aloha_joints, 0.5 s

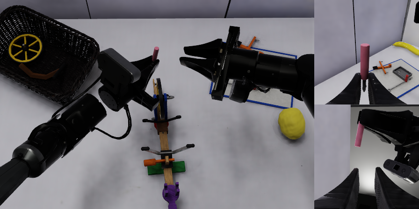R joints 12 103 -76 91 63 67, 400 -42 310, 29 94 -20, -96 28 -6, 17. L joints -26 96 -51 28 -33 -17, 422 30 244, 75 -63 -19, -65 -76 -3, 8. Camera 28 14 931, 40 0 -92, 1 -100 0
[-0.455, 1.675, -0.889, 0.496, -0.580, -0.289, 0.08, 0.215, 1.794, -1.329, 1.586, 1.103, 1.163, 0.17]

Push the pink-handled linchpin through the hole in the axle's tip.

[-0.439, 1.705, -0.870, 0.542, -0.813, -0.244, 0.00, 0.215, 1.794, -1.329, 1.586, 1.103, 1.163, 0.15]
